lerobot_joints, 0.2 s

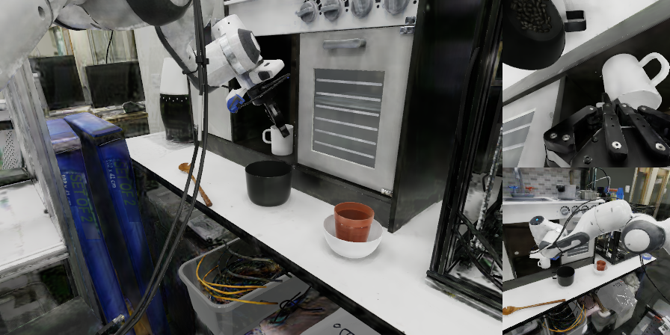R joints 21 49 2 -67 -31 128 77, 793 237 153, 38 -28 -88, 63 77 3, 7. Camera 64 -333 395, 67 65 -36, 69 -72 -3
{"j1.pos": 20.9, "j2.pos": 49.1, "j3.pos": 1.9, "j4.pos": -67.5, "j5.pos": -31.3, "j6.pos": 127.7, "j7.pos": 76.9, "grip.pos": 8}

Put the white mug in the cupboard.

{"j1.pos": 22.4, "j2.pos": 49.7, "j3.pos": 0.6, "j4.pos": -66.7, "j5.pos": -30.3, "j6.pos": 126.7, "j7.pos": 77.3, "grip.pos": 4}
